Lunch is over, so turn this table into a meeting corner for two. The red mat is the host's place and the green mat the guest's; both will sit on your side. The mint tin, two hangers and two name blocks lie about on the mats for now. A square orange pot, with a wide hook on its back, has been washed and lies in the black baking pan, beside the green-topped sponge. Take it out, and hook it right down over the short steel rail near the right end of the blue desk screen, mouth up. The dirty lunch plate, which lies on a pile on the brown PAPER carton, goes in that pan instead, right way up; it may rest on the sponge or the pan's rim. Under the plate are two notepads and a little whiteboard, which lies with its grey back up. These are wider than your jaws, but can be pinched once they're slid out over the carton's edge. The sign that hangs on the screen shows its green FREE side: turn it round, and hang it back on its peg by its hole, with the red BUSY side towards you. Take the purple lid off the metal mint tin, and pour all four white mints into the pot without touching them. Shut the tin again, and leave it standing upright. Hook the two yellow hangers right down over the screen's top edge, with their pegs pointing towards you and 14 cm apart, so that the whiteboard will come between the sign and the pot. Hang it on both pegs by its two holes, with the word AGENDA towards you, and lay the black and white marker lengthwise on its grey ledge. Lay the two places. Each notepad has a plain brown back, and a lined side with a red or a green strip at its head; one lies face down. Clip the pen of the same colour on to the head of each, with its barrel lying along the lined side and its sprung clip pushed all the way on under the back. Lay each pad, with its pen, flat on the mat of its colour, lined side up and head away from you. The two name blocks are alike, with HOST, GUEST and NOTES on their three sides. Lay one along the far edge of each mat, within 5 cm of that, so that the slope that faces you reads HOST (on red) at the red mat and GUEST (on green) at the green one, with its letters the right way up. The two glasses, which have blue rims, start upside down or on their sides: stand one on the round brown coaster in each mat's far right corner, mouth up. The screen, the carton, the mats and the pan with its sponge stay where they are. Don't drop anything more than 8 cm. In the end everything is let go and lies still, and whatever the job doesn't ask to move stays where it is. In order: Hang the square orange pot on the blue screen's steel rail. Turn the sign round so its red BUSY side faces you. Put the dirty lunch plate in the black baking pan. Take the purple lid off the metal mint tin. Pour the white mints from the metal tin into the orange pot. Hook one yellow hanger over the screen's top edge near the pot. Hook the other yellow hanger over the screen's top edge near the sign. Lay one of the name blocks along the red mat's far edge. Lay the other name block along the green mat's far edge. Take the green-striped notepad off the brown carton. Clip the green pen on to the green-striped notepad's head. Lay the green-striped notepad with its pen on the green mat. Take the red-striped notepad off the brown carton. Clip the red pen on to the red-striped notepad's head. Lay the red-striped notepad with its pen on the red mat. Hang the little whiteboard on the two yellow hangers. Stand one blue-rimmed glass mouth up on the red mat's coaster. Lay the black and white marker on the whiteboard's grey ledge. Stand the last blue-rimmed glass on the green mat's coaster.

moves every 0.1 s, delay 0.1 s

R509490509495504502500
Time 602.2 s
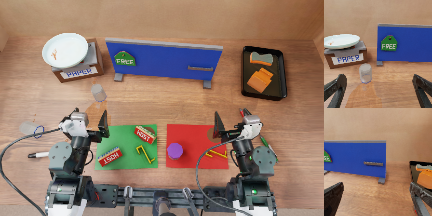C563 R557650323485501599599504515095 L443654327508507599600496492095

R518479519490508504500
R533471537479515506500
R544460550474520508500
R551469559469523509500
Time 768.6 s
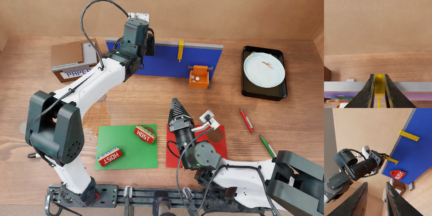C563 R512637325475483595528593524027 L484640395506545589600499493015

L502508500
L501507500
L501507500
L502507500
L501506500
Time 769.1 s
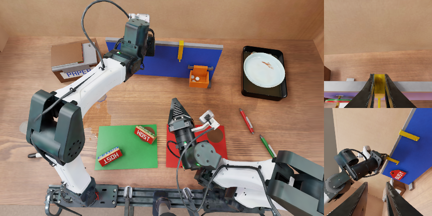C563 R512637325475483595528593524027 L484641395506546589600499493015

L501505500
L500504499
L500504499
L500503499
L500503499
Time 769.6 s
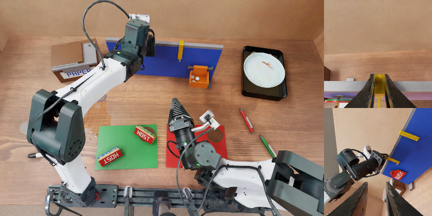C563 R512637325475483595528593524027 L485641396506546589600499493015

L500503499
L500503499
L500503499
L500503499
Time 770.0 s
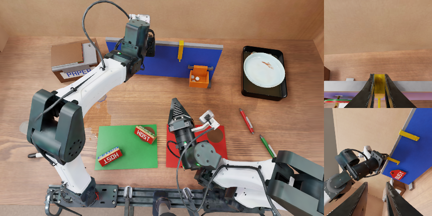C563 R512637325475483595528593524027 L485642396507546589600499493015

L500502499
hold
hold
hold
R496497503498497499540 L500500499500499500520
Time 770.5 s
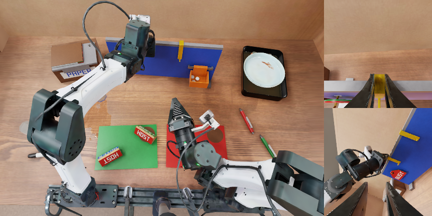C563 R512637325475483595528593524027 L485642396507546589600499493015

R492495506496495497540 L500500499500499500520
R490494503494493497540 L500500499500499500516
R488495498493490497530
R486504495490488494518
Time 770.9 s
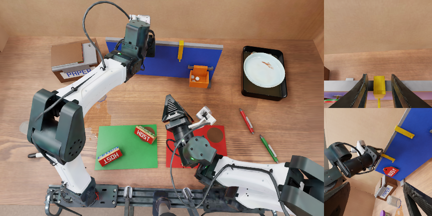C563 R509641327470496595540590516091 L485642396507546589600499493034

R484507495487487493505
R482508495484487493500 L501500489498499500500
R480509494481487493500 L503502479497499501500
R478513494478488493500 L501494471497499501500
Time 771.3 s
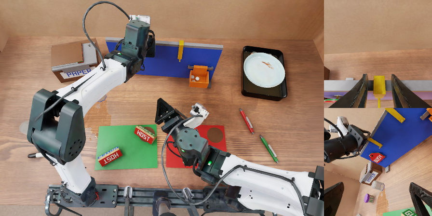C563 R505649326463524590557582502095 L485642394506546588600499493034

R477518495476489492500 L501487467
R476520496475491492500 L491475459499497498500
R477522495474492492500 L481460450502495497500
R477520494473494493500 L460463446502491494500
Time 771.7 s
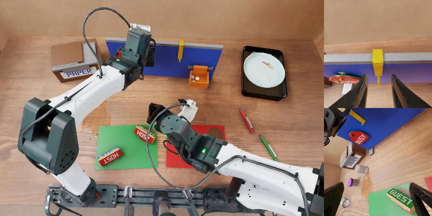C563 R500658325463555575572568486095 L482643381505554584600501494034

R478519494473496494500 L444474448501488492500
R478519495472499494500 L438489448498486492500
R479520495472501493500 L438496448496486492500
R478520495472502493500 L445496447497488491500
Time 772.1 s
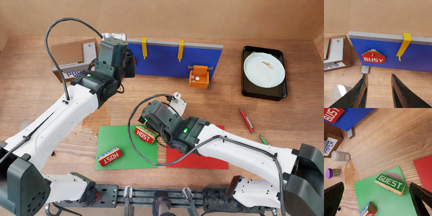C563 R495665323472581552582548469095 L462639364495557582600497508034

R479520495472504493500 L447494447498489490500
R480521494472506493500 L448495447498490491500
R481521494472508493500 L450497448497491493500
R482519495474508494500 L453496449497492493500
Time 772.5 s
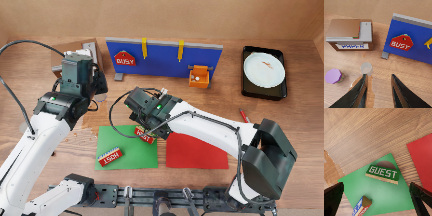C563 R490673322487596525586523454095 L441640347486562577597491524034

R484518496476509495500 L455495451498493492500
R488515492481506495500 L465490464500496494500
R491515487485503494500 L475486476502499495500
R494509489491502496500 L491489490502504497500
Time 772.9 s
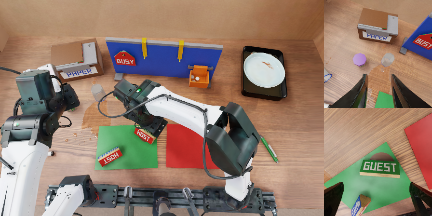C563 R487678321497600504585505447095 L423639333480566573591486538034

R496506494495502499500 L501488496503505499500
R497502496497502501500 L507486500503506500500
R497502496 L505486499503504500500
R498502496 L504486499503503501500
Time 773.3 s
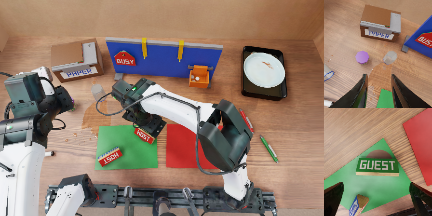C563 R486679320498600501584502447095 L423640333483567572592485536034

R498502497 L503485500504503501500
R498502497 L502486500504502501500
R499502498 L501490499503501500500
R500502498 L500495499
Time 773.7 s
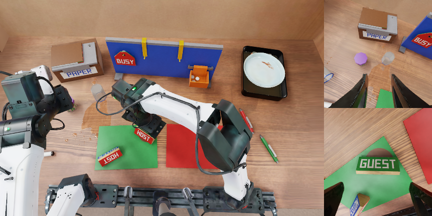C563 R486679320498600500584502445095 L424636333484564575593484533034

hold
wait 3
R503509497499500498500
R506515495499500497500
R508519493498500496500
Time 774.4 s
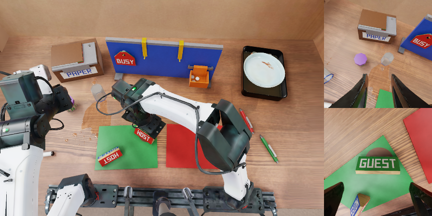C563 R485680319498600500583502445095 L424636332485564575593484533034

R508520493498500496500
R507520494499500497500
R506518495
R507517495
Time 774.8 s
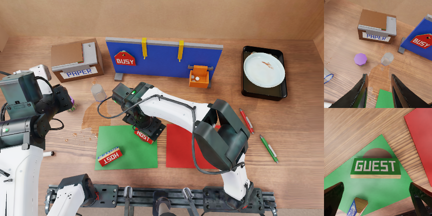C563 R486684318499600499583501445095 L424636332484564575593484533034

R507515496
R504511498
R502508500500500499500
R499505502
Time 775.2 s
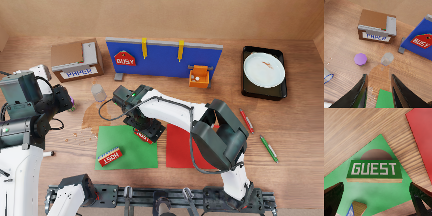C563 R486687318499600498583500445095 L424636332484564575593484533034

R499502502501500501500
R499502501
hold
hold
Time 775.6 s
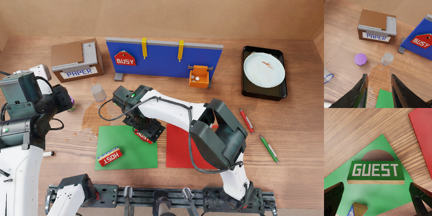C563 R485687319499600499583501445095 L424636332484564575593484533034

hold
hold
R501502500
R502502500
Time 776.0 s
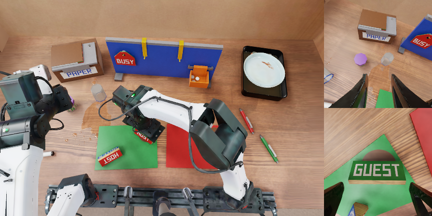C563 R485687319498600499583501445095 L424636332484564575593484533034

R503501499
R503506499
R503510499
R503512499
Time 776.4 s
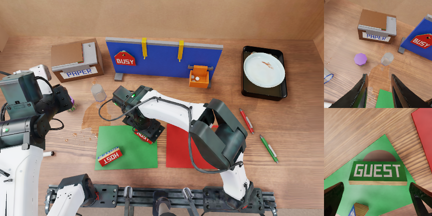C563 R485688319497600500583502445095 L424636332484564575593484533034

R503514499
R503515499
R504515499
R504513498
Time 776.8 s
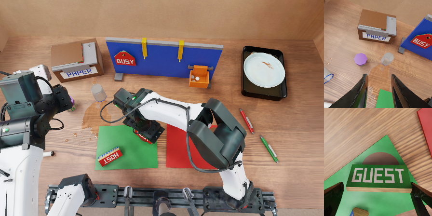C563 R485691319497600500583503445095 L424636332484564575593484533034

R504512498
R503512499
R503512499
R503509499
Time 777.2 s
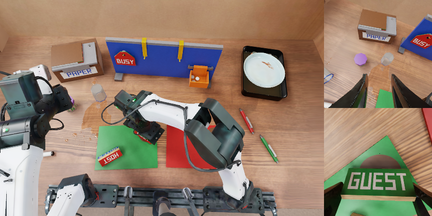C563 R485694319497600500583503445095 L424636332484564575593484533034

R504507498
R503505499
R503504499
R503504499
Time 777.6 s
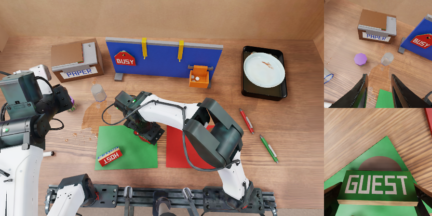C563 R485695319497600500583502445095 L424636332484564575593484533034

R503504499
R503504499
R502502500
hold
hold
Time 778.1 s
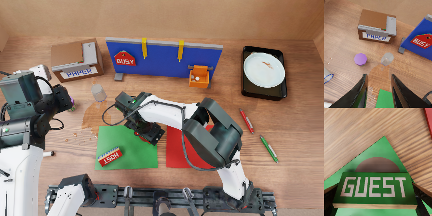C563 R485695319498600499583501445095 L424636332484564575593484533034

hold
R500500500500499499460
R501500500500499499460
R500500501501500500460
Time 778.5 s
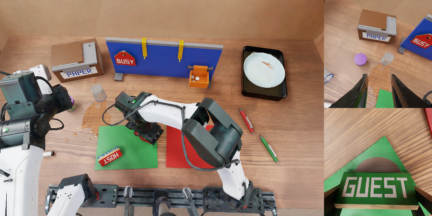C563 R485695319498600499583501445084 L424636332484564575593484533034

R499500501501500500460
R501500500500500499460
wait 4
R495477504502500503490
R490454507504500505490
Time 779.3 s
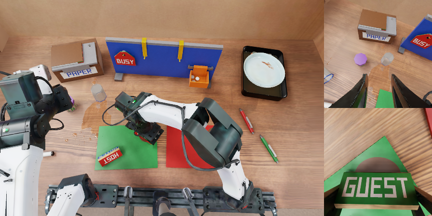C563 R486695318499600499583500445084 L424636332484564575593484533034

R501444517505497506490
R509439527507494509490
R536458530506485507490
R555478535505478505490
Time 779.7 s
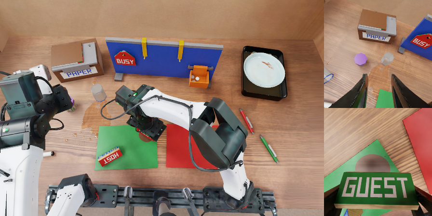C563 R491685322499600499586500448084 L424636332484564575593484533034

R569492532503472502490
R570497530503468501490
R566494531504466502490
R564490531505464503490
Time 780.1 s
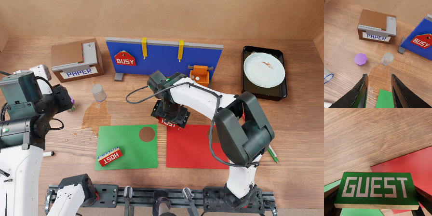C563 R515687331500600497595499468084 L424636332484564575593484533034

R550500524504469502490
R536512516502474502490
R518517507501482501490
R507520501500488501490
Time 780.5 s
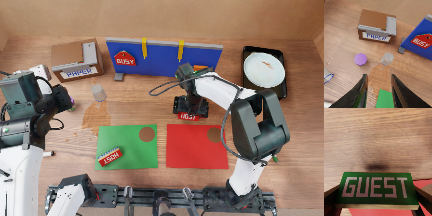C563 R529691338499600499600501492084 L424636332484564575593484533034

R503517498499493501490
R504513498499497501490
R500506498
R498503498501499502490
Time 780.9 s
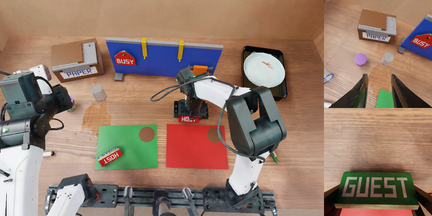C563 R529696338500600499600500497084 L424636332484564575593484533034

R498502498
hold
hold
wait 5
R500501498500499502514 L506505498493499497540
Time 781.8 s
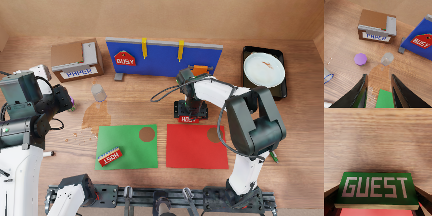C563 R529696338500600499600500497084 L424636332484564575593484533034

R500501498500499502512 L513511496486499494540
R500501498500500502511 L523527490475499489539
R500499498 L529544484466498484521
R496484506503500503500 L531554478461496483510
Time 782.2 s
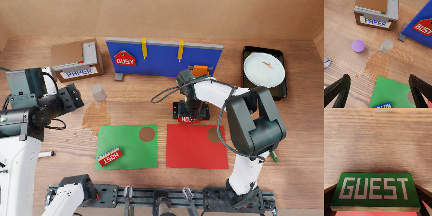C563 R529697337500600499600500497095 L430645326492584553592485537094

R492470513506500504500 L531554477461495483500
R492465513506500504500 L533558470458495482500
R491460515507500505500 L536563463455495481500
R493451513507500504500 L538561461455496480500
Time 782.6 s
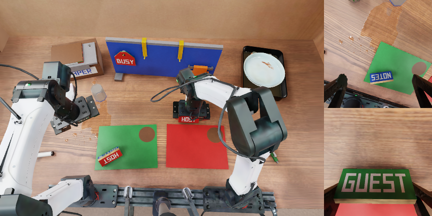C563 R529693337500600499600500497095 L438664317505600506588493547094

R494445510506500504500 L539560457454497479500
R496453507505500503500 L533545464463496482500
R498465504503500502500 L526533471472495484500
R498478503 L518517480484496490500
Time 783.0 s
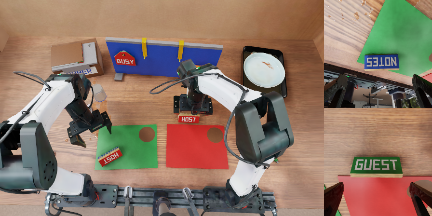C563 R529683336500600497600500497095 L446681306521591465586500551094

R496483506503500502500 L513509485490498493500
R495483509504500503500 L509505488494499496500
R495484508504500503500 L507505488494499497500
R495485508504500503500 L506505488494499497500
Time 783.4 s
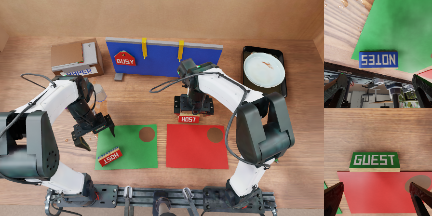C563 R530683336501600496600499498095 L448682306525589462585499553094

R495485508504500503500 L505505488494499498500
R496487507504500503500 L504504491495499498500
R498490504503500502500 L503502494497500499500
R498494502 L502501497
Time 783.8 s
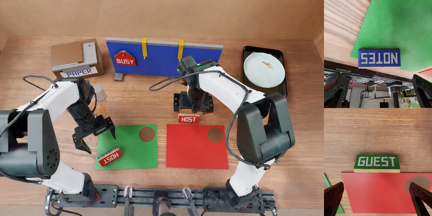C563 R529680338499600499600500498095 L449683303527587458584500554094

R499497501 L501500498
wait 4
L500505501
L501509502502500500500
L502512501
